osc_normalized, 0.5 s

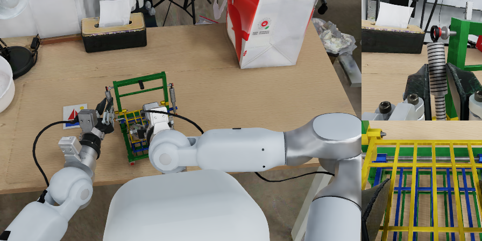R 623 18 103, 79 13 -60, 16 -99 0, 71. L 671 125 157, 95 -31 -5, -29 -92 25, 15. Camera -122 22 1037, 62 -8 -78, -13 -99 0

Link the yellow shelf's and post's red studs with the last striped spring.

[0.000, 0.000, 0.000, 0.000, 0.000, 0.000, 0.38, -0.007, -0.012, 0.005, 0.041, -0.034, -0.023, 1.00]
